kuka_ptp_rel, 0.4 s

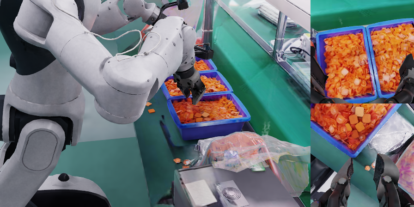R joints -19 -34 14 -120 -20 22 67, 392 -132 180, 32 27 -91, 67 -75 1, 36. L joints 89 -83 -94 -126 79 -6 -63, 460 262 214, 81 -7 -58, -11 -99 -3, 121. Camera 107 -1176 787, 14 85 -51, 99 -16 0

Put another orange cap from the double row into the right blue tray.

R: PTP_REL {A1 0.85, A2 17.13, A3 7.17, A4 -8.53, A5 8.55, A6 0.29, A7 -3.31}
R: GRIP(37.3)
